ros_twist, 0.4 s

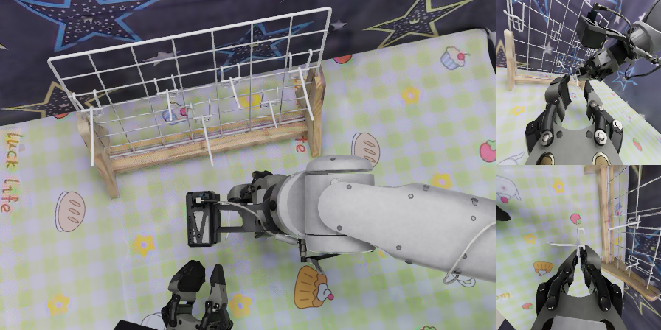R 468 18 151, 29 41 -86, 95 -9 28, 3. L 375 78 181, 93 -30 20, -35 -85 40, 23. Camera 221 43 1044, 32 -4 -95, -13 -99 0

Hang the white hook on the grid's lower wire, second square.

right_twist: {linear: {x: -0.035, y: 0.034, z: 0.043}, angular: {x: 0.38, y: 0.16, z: -0.32}}
right_gripper: {position: 0.000}
left_twist: {linear: {x: 0.000, y: -0.001, z: -0.001}, angular: {x: -0.11, y: -0.12, z: -0.02}}
left_gripper: {position: 0.023}
